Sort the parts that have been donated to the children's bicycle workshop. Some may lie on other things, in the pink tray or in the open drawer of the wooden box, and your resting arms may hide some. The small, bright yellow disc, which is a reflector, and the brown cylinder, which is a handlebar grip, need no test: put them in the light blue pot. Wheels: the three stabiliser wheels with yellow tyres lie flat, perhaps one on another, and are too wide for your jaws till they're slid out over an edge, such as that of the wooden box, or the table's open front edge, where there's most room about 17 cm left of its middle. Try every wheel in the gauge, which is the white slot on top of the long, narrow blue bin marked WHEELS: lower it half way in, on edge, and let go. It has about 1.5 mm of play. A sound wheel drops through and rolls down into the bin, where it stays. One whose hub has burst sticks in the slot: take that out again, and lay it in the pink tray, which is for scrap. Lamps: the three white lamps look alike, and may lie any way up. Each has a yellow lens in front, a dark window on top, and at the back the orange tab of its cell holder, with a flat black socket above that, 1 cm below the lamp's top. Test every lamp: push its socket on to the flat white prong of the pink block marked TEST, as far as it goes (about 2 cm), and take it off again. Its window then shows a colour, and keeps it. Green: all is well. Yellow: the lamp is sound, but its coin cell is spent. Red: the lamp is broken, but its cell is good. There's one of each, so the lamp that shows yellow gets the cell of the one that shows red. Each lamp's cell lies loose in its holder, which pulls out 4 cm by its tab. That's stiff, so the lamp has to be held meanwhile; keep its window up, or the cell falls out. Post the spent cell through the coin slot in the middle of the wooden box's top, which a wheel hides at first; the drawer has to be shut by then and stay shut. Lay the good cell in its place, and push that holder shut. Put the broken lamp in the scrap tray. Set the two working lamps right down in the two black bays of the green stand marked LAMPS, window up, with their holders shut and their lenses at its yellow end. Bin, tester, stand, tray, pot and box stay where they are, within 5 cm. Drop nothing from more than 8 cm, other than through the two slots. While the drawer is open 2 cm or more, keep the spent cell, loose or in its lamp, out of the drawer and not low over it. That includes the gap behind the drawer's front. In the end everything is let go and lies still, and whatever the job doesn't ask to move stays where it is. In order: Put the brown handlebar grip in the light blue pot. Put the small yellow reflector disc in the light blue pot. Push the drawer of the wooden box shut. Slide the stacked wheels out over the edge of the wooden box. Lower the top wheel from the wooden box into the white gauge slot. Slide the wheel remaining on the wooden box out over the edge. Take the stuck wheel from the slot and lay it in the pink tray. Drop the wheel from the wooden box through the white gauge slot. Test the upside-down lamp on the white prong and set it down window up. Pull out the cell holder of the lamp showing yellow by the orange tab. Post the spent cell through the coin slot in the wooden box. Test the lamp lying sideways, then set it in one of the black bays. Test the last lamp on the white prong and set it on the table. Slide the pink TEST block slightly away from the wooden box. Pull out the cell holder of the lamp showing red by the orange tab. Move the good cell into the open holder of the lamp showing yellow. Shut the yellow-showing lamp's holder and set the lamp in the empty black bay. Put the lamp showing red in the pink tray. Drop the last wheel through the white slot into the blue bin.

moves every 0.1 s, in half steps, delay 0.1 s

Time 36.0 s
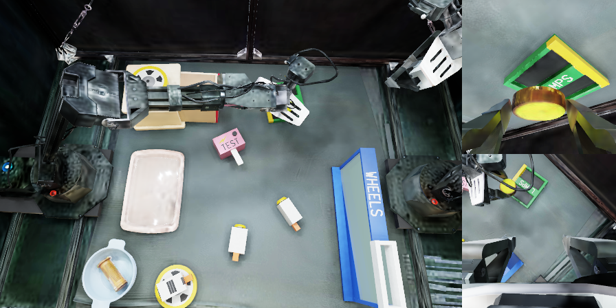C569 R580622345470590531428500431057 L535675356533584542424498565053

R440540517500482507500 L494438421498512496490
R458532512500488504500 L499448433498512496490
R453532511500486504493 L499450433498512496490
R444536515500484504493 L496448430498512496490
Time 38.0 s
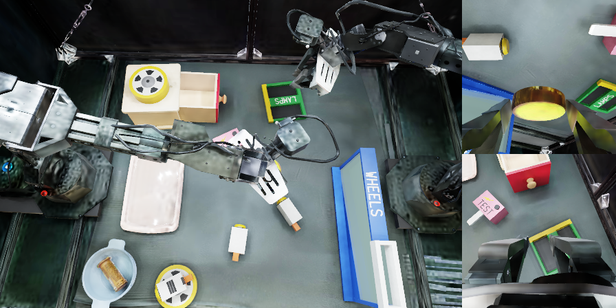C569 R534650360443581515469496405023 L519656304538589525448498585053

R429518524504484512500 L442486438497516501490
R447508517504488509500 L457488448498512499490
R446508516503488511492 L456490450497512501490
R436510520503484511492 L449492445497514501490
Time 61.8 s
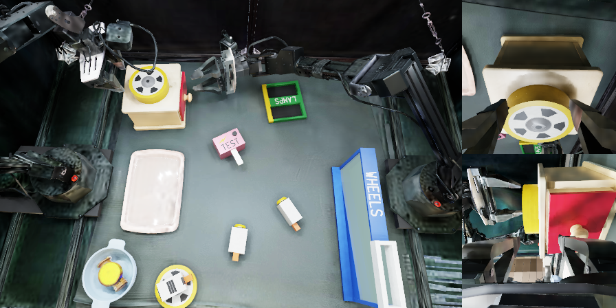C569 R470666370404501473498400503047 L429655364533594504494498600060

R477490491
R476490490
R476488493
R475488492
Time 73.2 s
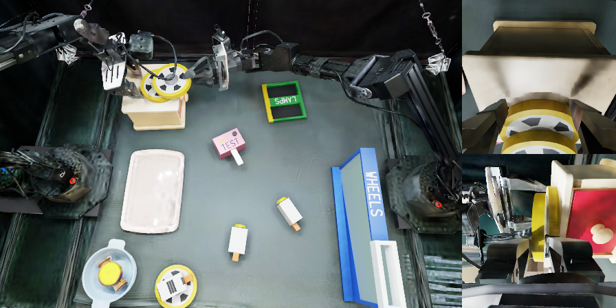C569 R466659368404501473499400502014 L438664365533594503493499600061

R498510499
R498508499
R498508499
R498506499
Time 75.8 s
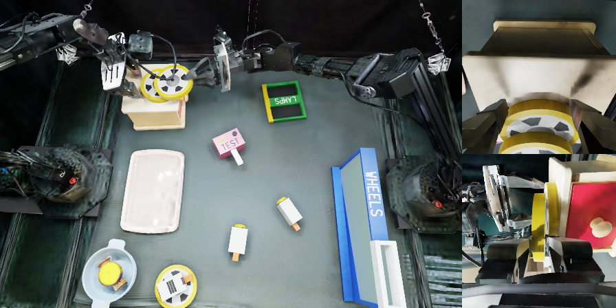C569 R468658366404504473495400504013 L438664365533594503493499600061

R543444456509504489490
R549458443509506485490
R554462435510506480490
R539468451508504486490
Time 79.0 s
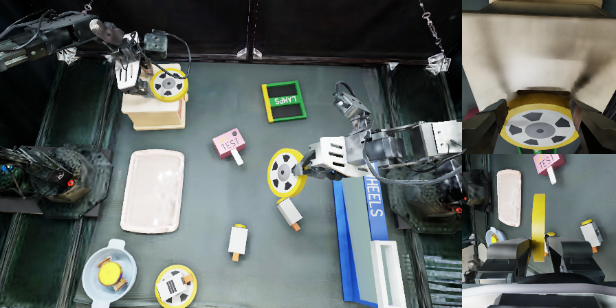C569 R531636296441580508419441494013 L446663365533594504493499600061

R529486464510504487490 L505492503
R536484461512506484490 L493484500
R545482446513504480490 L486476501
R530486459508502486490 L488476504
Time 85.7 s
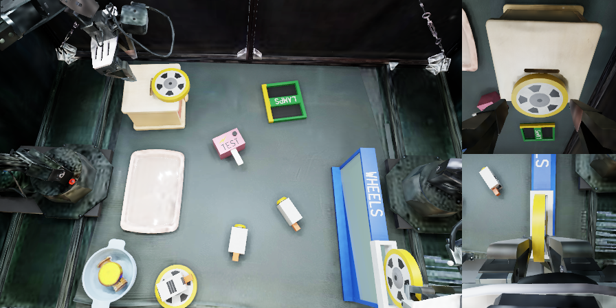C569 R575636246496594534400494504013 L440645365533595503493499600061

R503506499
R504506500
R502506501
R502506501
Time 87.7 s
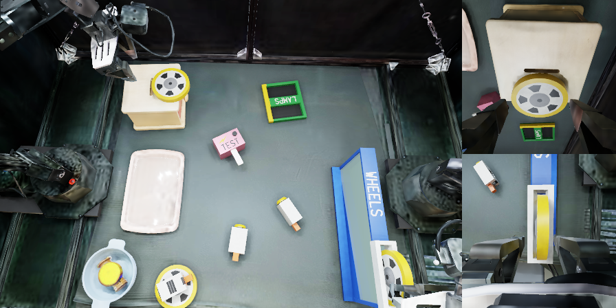C569 R575643246495594533400494504035 L440645365533595503493499600061

R500496500
R500496500
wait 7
R501504503
R502510504
R502512504
R502512504
R501514505
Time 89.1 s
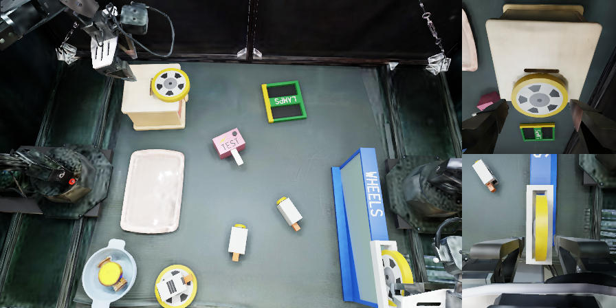C569 R575644247495595532400494503035 L440645365533594503493499600061

R502510504
R501506503
hold
hold
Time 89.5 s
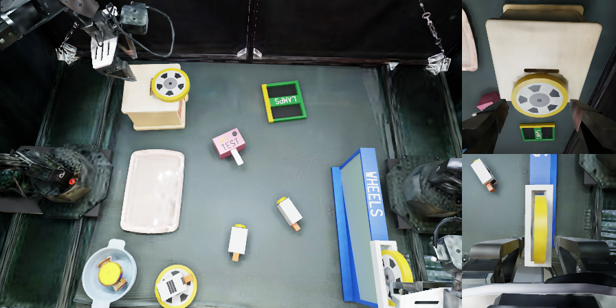C569 R575645247495595532400494503035 L440645365533594503493499600061

R500502500500500500465
R500502500500500500465
R500500500500500500478
R499500502502500501487
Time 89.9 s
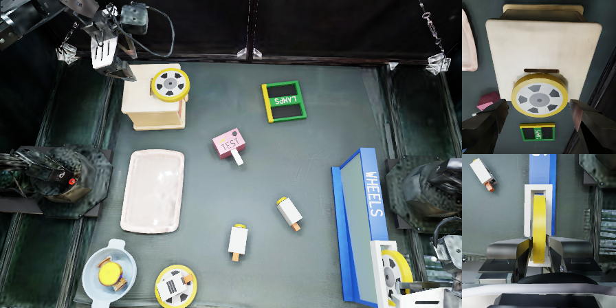C569 R576645247495595532400494503014 L440645365533594503493499600061

R499500502502500501487
R499500502502500501487
hold
hold
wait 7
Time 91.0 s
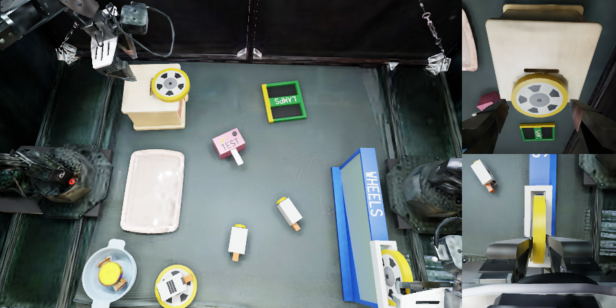C569 R576645247495594533400494503014 L440645365533594503493499600061

R498482499
R498464499
R498444496
R497434493
R497424493
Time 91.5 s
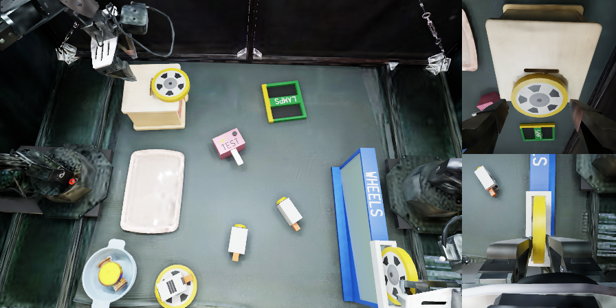C569 R576640248496594535400494503014 L440645365533594503493499600061

R497418493
R473432507491504506490
R448452520491506511490
R438464525493508512490
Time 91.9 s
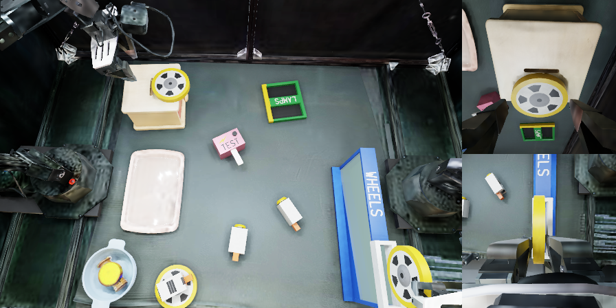C569 R573629249494594534400492504013 L440645365533594503493499600061

R431476528492510514490
R427484528491510515490
R420490531491510515490
R444490519493506512490
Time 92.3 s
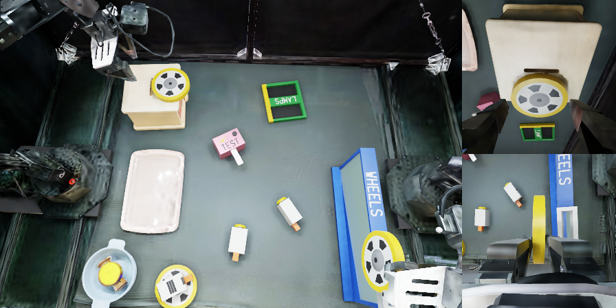C569 R562626255489594532402485511013 L440645365533594503493499600061

R442492518493508512490
R434494520493508515490
R419496528493510515490
R437496522495506511490
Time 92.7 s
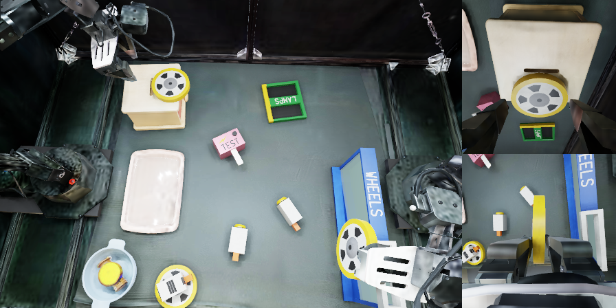C569 R551626260484594530404478517013 L440645365533594503493499600061

R438496521494506510490
R431496521493508515490
R419496528492510516490
R437494522494506513490
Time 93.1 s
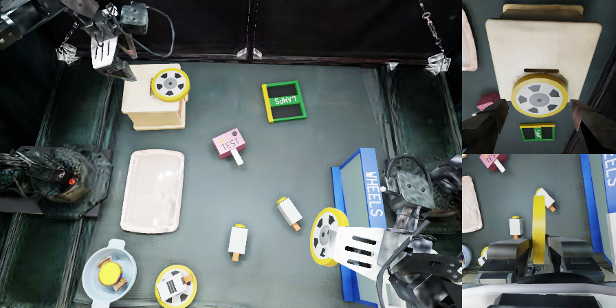C569 R540626265479593529407472523013 L440645365533594503493499600061

R437498522495506511490
R430502523496506514490
R419504528495508516490
R437500522496506514490
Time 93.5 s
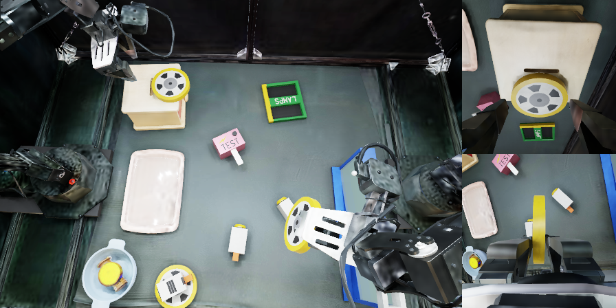C569 R530627270475592529410466528013 L440645365533594503493499600061

R437504522497504512490
R430508523498504515490
R421514529497506517490
R439506523497504512490
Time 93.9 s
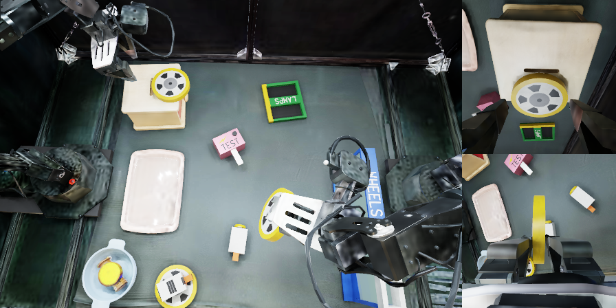C569 R519630275470591530414461532013 L440645365533594503493499600061

R440508522499504513490
R432512524500506516490
R423520530498506518490
R441510523499504513490
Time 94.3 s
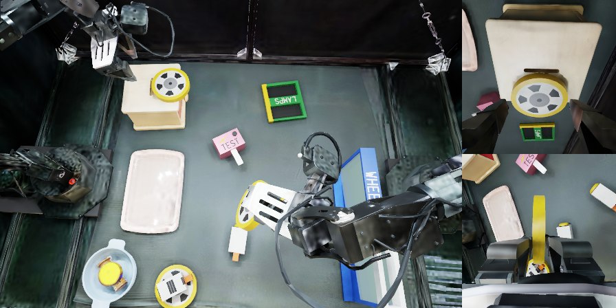C569 R509635280465588532417455534013 L440645365533594503493499600061

R441510523499504513490
R432512524500506516490
R422518532498506518490
R440506525499504513490
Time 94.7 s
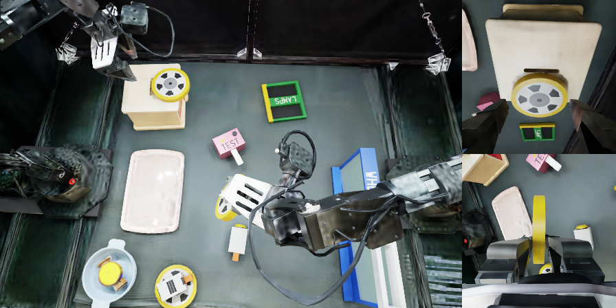C569 R499640285461586533421450537013 L440645365533594503493499600061

R440506525501506514490
R433508525500506516490
R423514530500506519490
R439504526500504516490
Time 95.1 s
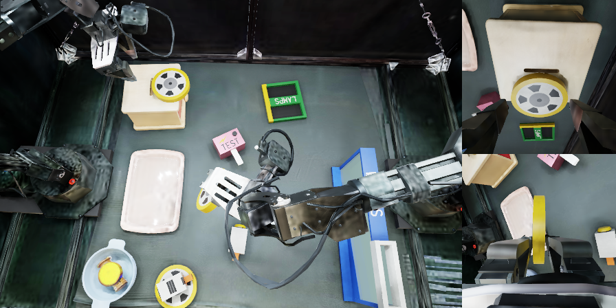C569 R490645290458583536426446539013 L440645365533594503493499600061

R438502528500504516490
R432504527500504516490
R422510532500506519490
R440502525501504514490
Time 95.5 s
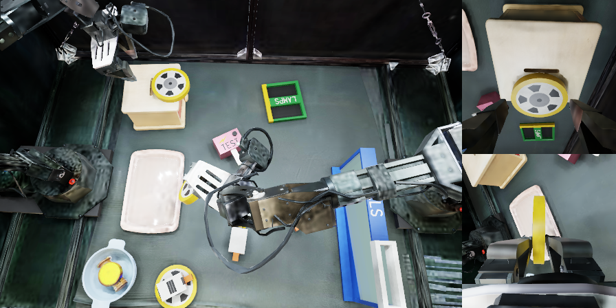C569 R480650295454580538431441541013 L440645365533594503493499600061

R439500526500504516490
R431500528500504519490
R422506532502506520490
R441498527502504515490
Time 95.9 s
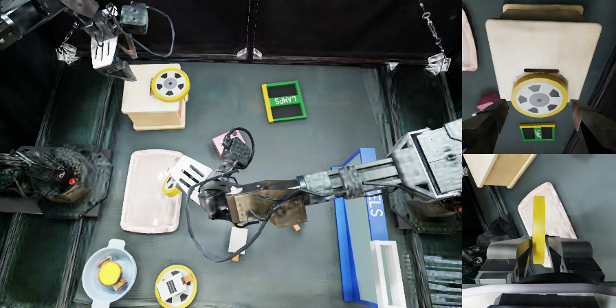C569 R470655299450577540436436543013 L440645365533594503493499600061

R439494526500504516490
R431496528500504519490
R421502534500506519490
R441492527501504517490
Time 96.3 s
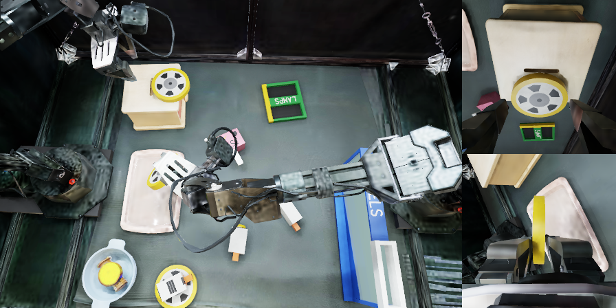C569 R460660304447573543441432544013 L440645365533594503493499600061

R442492526501504517490
R434494528501504517490
R438494525500504516490
R459504522502502513490
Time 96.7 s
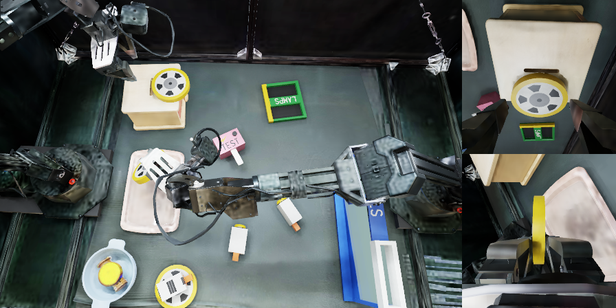C569 R450665308444570545447428545013 L440645365533594503493499600061

R473506514500500512490
R481500507500500512490
R486498503499500509490
R490502501
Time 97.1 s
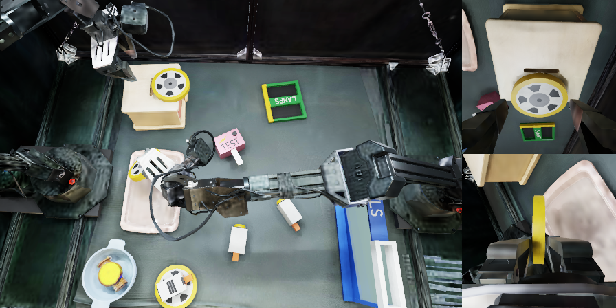C569 R447670311443568546450427546013 L440645365533594503493499600061

R493502500
R495500501
R495496501
R495496501
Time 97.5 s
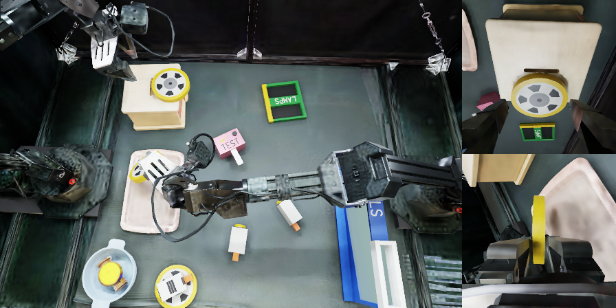C569 R446674311443568546451426546013 L440645365533594503493499600061

R495490501
R495488501
R493490500
R493492500
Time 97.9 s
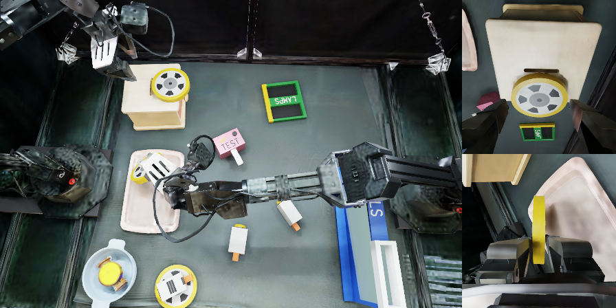C569 R446676311443568546451426546013 L440645365533594503493499600061

R493490500
R495482501
R493478500
R493476500
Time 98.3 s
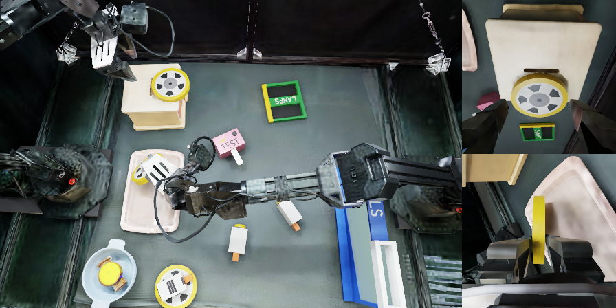C569 R446678311443568546450427546013 L440645365533594503493499600061

R493476500
R493476500
R493476500
R493476500
R495478501
R495478501
R496480502
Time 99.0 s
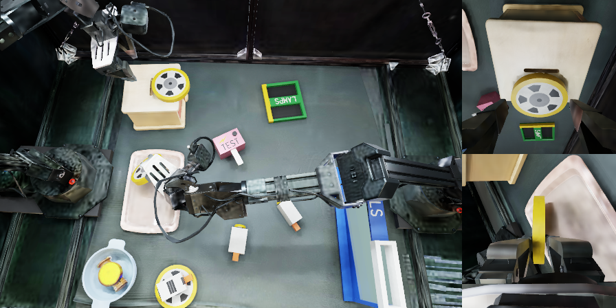C569 R446678310443568546450426546013 L440645365533594503493499600061

R496480502
R496480502
R496480502
R496480502
R496480502
R496480502
R497480501
R497482501
R498486499
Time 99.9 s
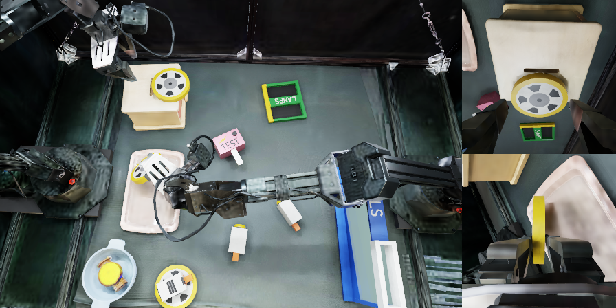C569 R446677311442567546451426546013 L440645365533594503493499600061

R500492500
R500492500
R500492500
R500492500
R500492500
R500496500
